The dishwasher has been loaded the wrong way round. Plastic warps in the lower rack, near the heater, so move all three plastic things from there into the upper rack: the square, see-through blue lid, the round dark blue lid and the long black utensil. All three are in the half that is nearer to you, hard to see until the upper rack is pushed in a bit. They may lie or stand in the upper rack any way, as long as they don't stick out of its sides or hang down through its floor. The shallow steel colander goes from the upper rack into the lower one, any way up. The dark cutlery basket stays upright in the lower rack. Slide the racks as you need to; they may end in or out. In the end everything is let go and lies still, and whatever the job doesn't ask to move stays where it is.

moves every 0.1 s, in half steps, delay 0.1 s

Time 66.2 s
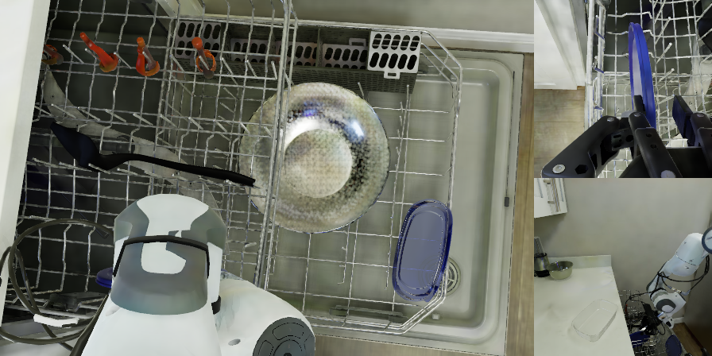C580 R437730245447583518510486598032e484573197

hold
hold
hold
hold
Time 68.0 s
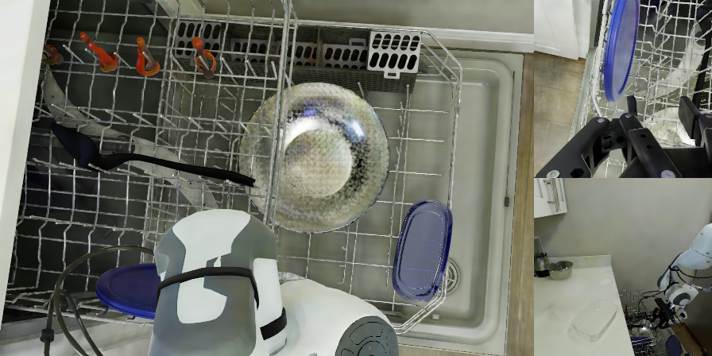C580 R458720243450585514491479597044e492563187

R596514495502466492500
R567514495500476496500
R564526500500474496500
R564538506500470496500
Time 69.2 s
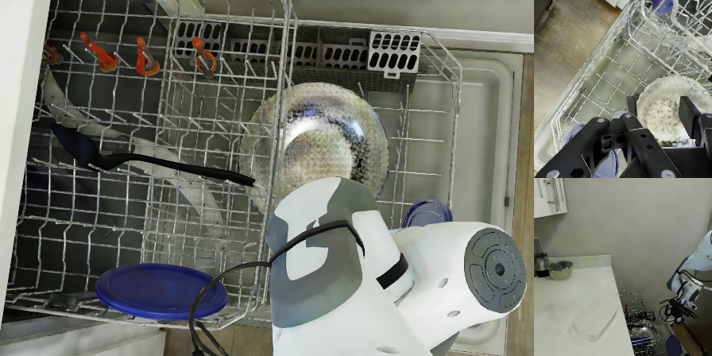C580 R490731247457590498452479585044e501571196

R570570529500466496500
R555558524499472497500
R559562526499472497500
R561566525500470496500
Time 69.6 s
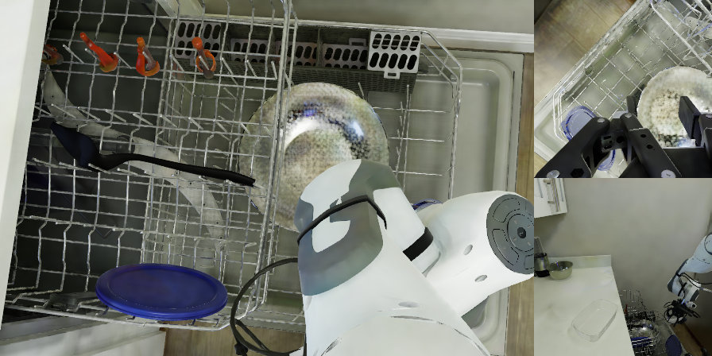C580 R499738250461592493440480578044e503577201

R570572529498466495500
R556560522497474496500
R558566523497472496500
R561570525499470497500
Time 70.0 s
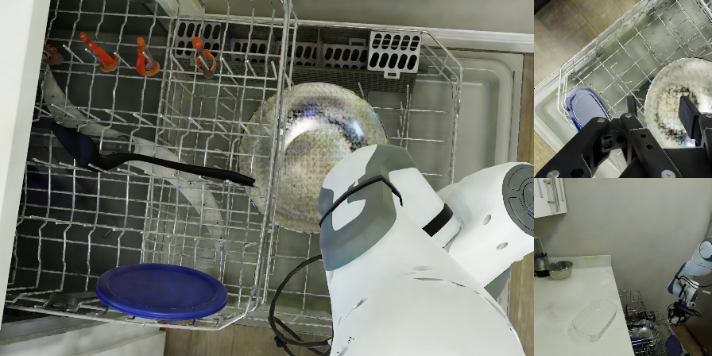C580 R507745253465593489430482569044e505585206

R568576528500464496500
R555564524499472497500
R556572522499472497500
R556576522497470496500
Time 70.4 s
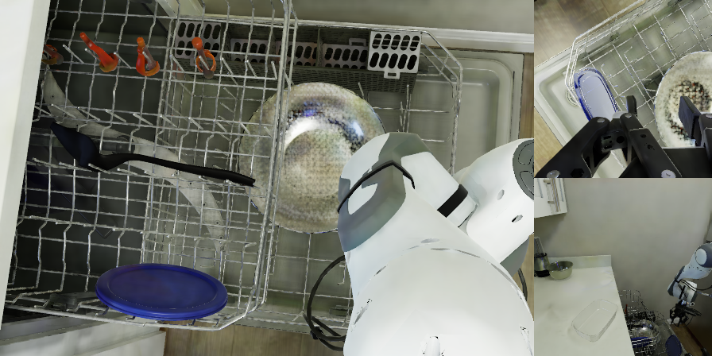C580 R515752257470594485421484559044e506593210

R564584524497466496500
R550572520499474497500
R551580518499474497500
R550586515499472497500
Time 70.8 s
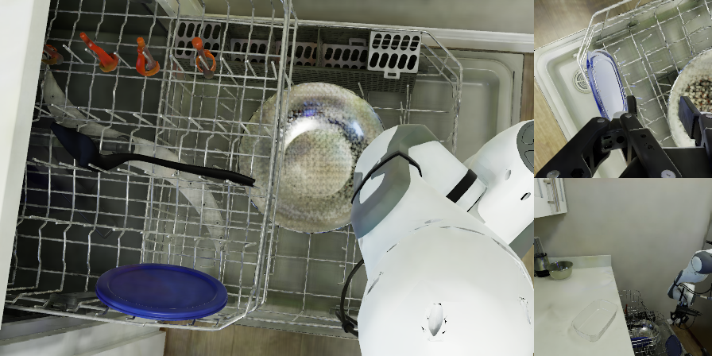C580 R522761260475595482413486548044e507602214

R556594518500470496500
R545578513499476497500
R543584512499478497500
R543586512499478497500
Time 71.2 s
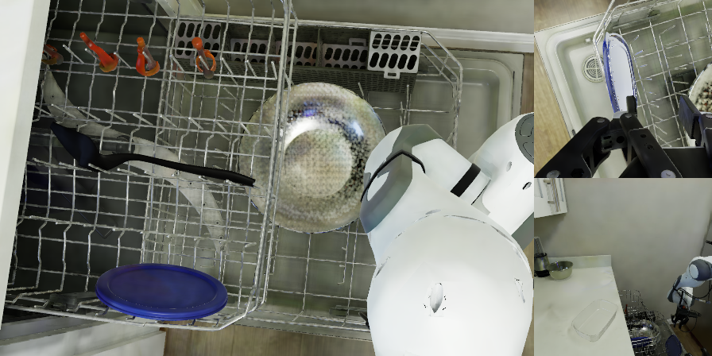C580 R528770262480596479408488537044e508612216

R543588512499476497500
R538586509499480497500
R533578505499482497500e532582498
R527568504500486500500e530570497
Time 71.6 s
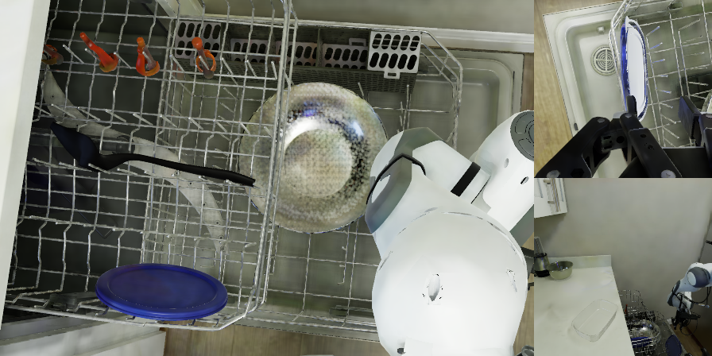C580 R533780263484596478404490527044e510622217

R524558505500490500500
R516546508502492501500
R513540506502494501500
R510536503
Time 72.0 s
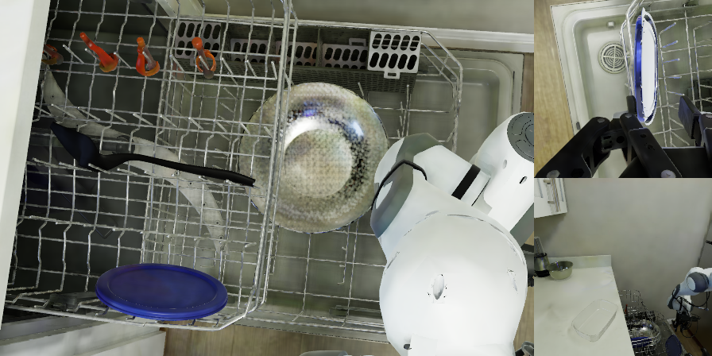C580 R536786263486596477403491523044e511629217

R508536502
R509538500502496501500
R510538498
R509534500
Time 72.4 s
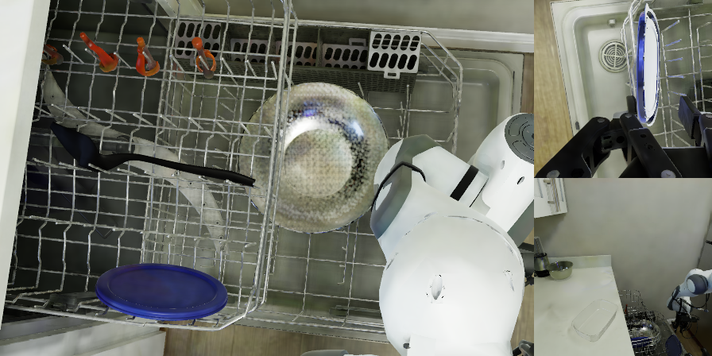C580 R536789263487596477403492522044e511631217

R509528500
R508522502
R508518502
R508516502
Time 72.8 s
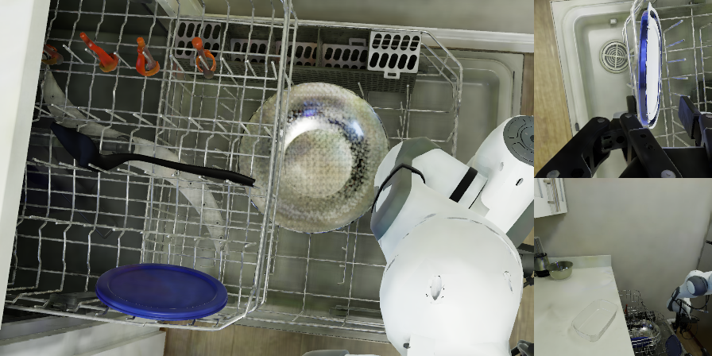C580 R536790263487596477403492521044e511633217

R508516502
R506516501
R504514500
R500508500
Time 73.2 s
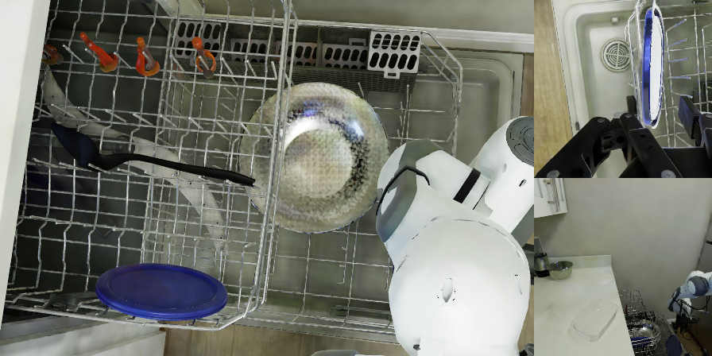C580 R537792263486596477402491520044e513634216

R497502501
R496498503
R496496503
hold
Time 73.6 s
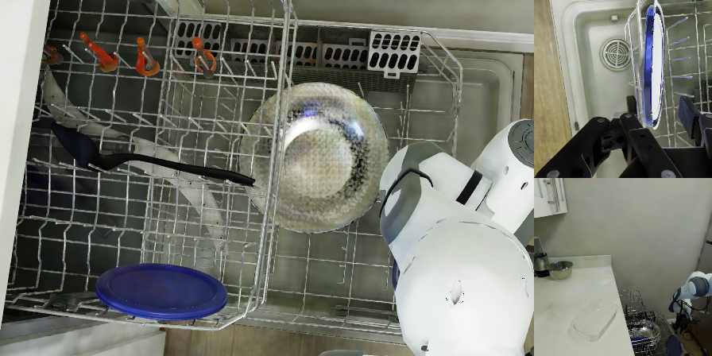C580 R537793263486597478403491520044e514635216

hold
R500498496
R500498496
R500498496
R500498496
R500498496
R500498496
R500498496
R500498496
R502498496
R501496498
hold
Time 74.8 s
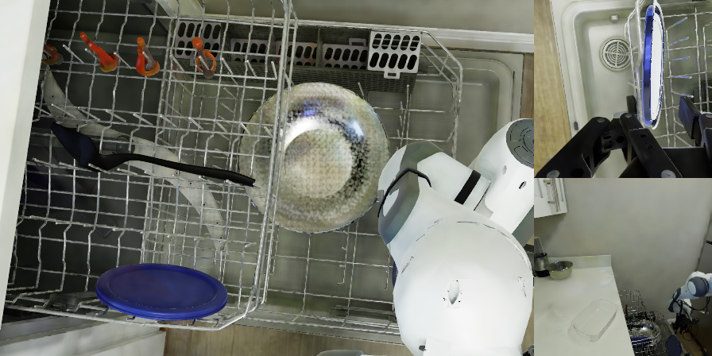C580 R537793263486597478402491520044e513635216

hold
hold
hold
R497514496497500501500
R495530493
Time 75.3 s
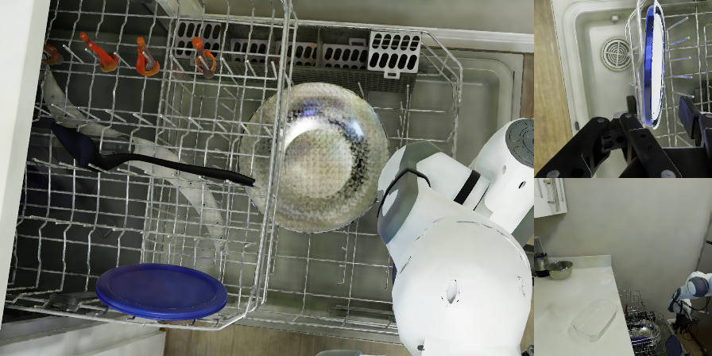C580 R537793263487597478402491520044e513636216

R491554487
R489574486
R490582489
R491580496
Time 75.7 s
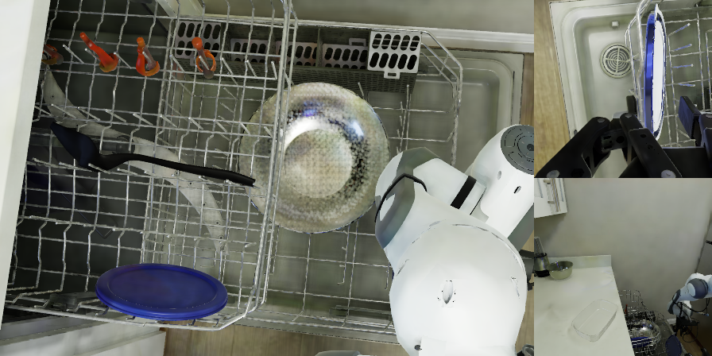C580 R536797260486596476402491520044e513639216

R492570503
R494558508
R476542517
R458530522
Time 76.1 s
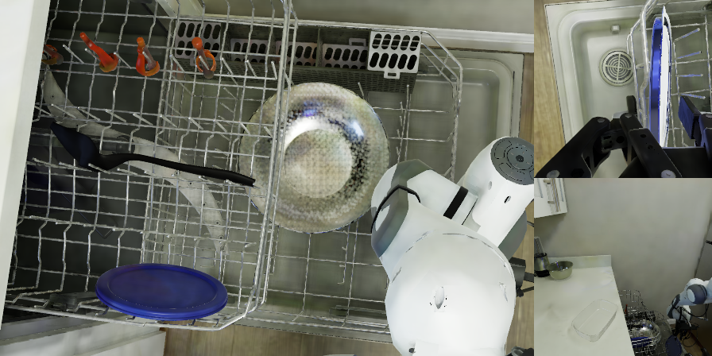C580 R535805257487596474402492520044e512645215

R440522527
R432518527
R440518524e486516498
R451518519e493516497
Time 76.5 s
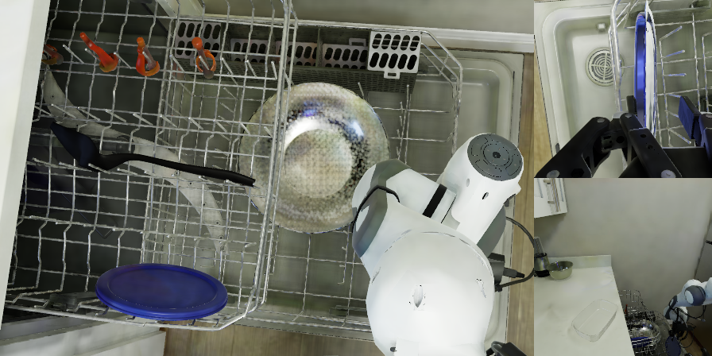C580 R527806259487596475402492520044e509647215

R473516514
R491516509
R501514507502500501460
R501514507502500501460
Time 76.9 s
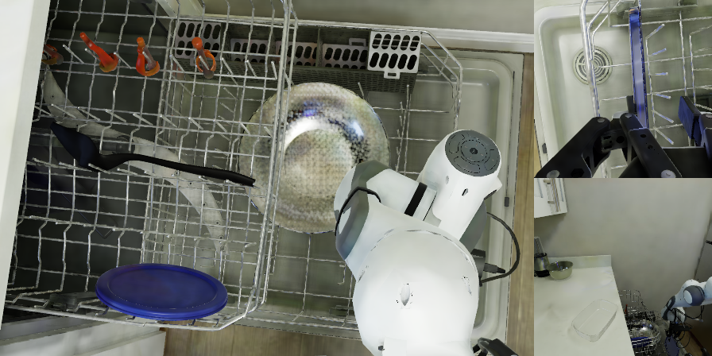C580 R522806260487596475402492520043e508647215

R501514507504500502460
R501514507504502502469
R501514507504502502480
R501512507504502502488
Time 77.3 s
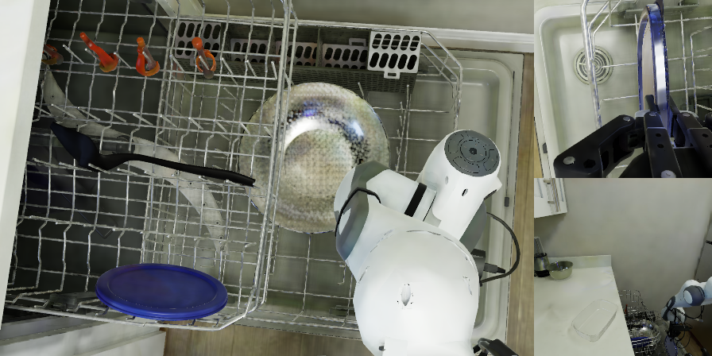C580 R522806260487596475402492520012e508647215

R499512506502502501489
R496512503502500501488
R496512500
R496510500
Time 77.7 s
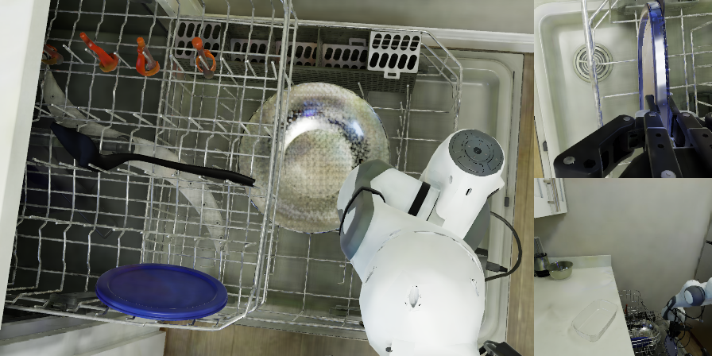C580 R523807261486596476402491520012e509648215

R495510497
R495510497
R495496496
R497482496
R500458496
R501434494
R504396491498502499490
